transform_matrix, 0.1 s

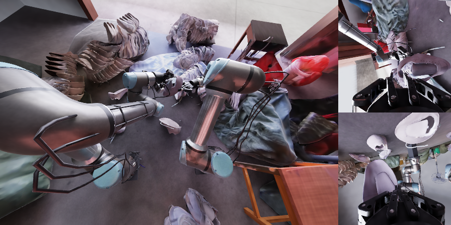R 523 -130 287, -39 91 10, -88 -41 24, 5. L 543 -72 404, 43 -76 -48, -2 53 -85, 37. Camera 84 2 953, 35 -6 -93, -7 -100 3
right matrix: -0.263 -0.881 -0.395 0.523 -0.005 -0.408 0.913 -0.130 -0.965 0.242 0.103 0.287; gripper: 0.005
left matrix: -0.901 -0.024 0.434 0.543 -0.380 0.527 -0.760 -0.072 -0.210 -0.849 -0.484 0.404; gripper: 0.037

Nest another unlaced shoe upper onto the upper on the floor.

right matrix: -0.263 -0.880 -0.395 0.523 -0.005 -0.408 0.913 -0.130 -0.965 0.242 0.103 0.287; gripper: 0.000
left matrix: -0.893 -0.007 0.451 0.547 -0.387 0.525 -0.758 -0.083 -0.232 -0.851 -0.471 0.397; gripper: 0.036
